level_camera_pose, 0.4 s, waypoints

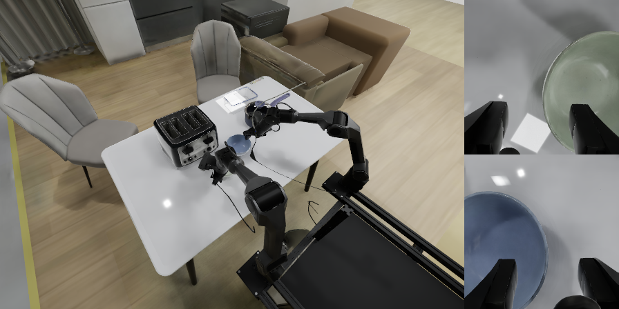R 107 802 731, -33 91 26, 89 21 40, 45. L -54 803 507, -15 95 27, 39 -20 90, 44. Camera 893, 0 79 61, 100 0 0
R527700433467591526589521540045 L486701377485595527539480590044

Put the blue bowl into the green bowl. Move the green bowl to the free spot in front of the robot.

R530696433469591528590518540044 L488698375485595526539481590043
